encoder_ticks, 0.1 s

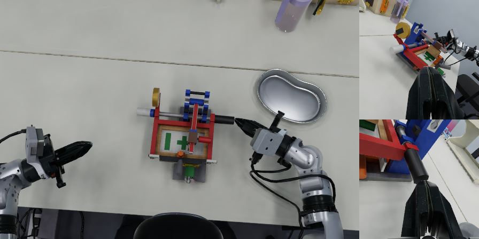R joints -23 -47 16 16 17 -23 45, 326 -121 78, 52 82 -23, 79 -37 48, 0. L joints 6 67 9 5 -76 21 -71, 239 201 141, 46 -89 -2, -76 -41 51, 0. Camera 68 2 925, 29 1 -96, 5 -100 0
1785,1511,2231,2228,2246,1792,2565,0,2114,2809,2149,2106,1187,2289,1240,0

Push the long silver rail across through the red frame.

1780,1524,2244,2210,2233,1802,2553,0,2114,2809,2149,2106,1187,2289,1240,0
